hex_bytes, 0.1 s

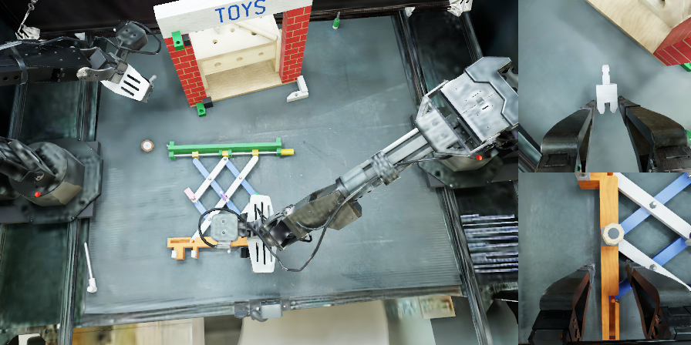R -48 793 111, -50 86 -2, -3 1 100, 34. L -289 753 470, 24 91 35, 83 0 -56, 22. Camera 818, -1 95 32, 100 1 0

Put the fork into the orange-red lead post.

7F67FE8068008008006F27CF8387D77EE7FA848D09
